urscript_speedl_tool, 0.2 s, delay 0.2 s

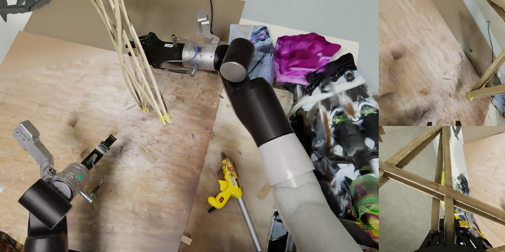R -132 745 486, -93 24 27, 16 94 -30, 16. L -210 871 284, 23 69 69, 66 -63 42, 40. Camera 987, 0 93 36, 100 0 0

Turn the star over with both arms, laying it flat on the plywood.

speedl(in_tool([0.000, 0.000, 0.000, 0.00, 0.00, 0.00]), a=5) # right
rq_move(255) # right
speedl(in_tool([-0.071, -0.199, -0.132, 0.79, 0.22, 0.67]), a=5) # left
rq_move(109) # left
